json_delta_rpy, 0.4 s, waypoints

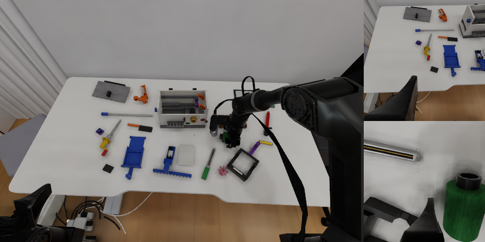R 372 -188 25, -1 -1 -100, 99 -14 -1, 67. L 84 305 340, 76 0 -65, -2 -100 -2, 100. Camera 22 -2 684, 54 2 -84, 3 -100 0

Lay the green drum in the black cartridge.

{"right": {"position": {"x": 0.3, "y": -0.8, "z": 0.2}, "rotation": {"roll": 0.5, "pitch": -0.4, "yaw": -1.0}, "grip": 0.27}}
